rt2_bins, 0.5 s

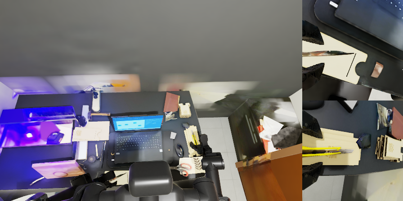R 374 -366 35, 57 10 -82, 17 -98 -1, 57. L 124 255 27, 18 -38 -91, -90 -43 0, 44. Camera 57 -10 1467, 43 -1 -90, -3 -100 0

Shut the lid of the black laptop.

0 102 173 157 125 140 160 22 158 115 204 119 123 130 53
